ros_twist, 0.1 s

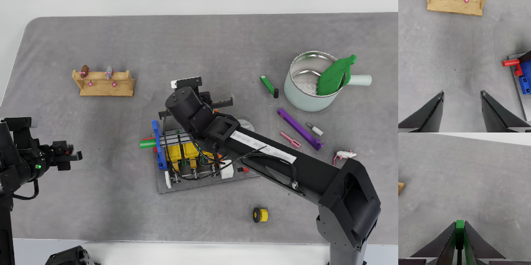R 415 49 170, 80 16 -57, 19 -98 -1, 7. L 251 332 214, 59 -9 -80, 2 -99 12, 33. Camera -1 2 866, 41 4 -91, 2 -100 -3

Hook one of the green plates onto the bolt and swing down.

right_twist: {linear: {x: -0.020, y: -0.004, z: 0.009}, angular: {x: 0.03, y: -0.13, z: -0.02}}
right_gripper: {position: 0.000}
left_twist: {linear: {x: 0.000, y: 0.000, z: 0.000}, angular: {x: 0.00, y: 0.00, z: 0.00}}
left_gripper: {position: 0.034}
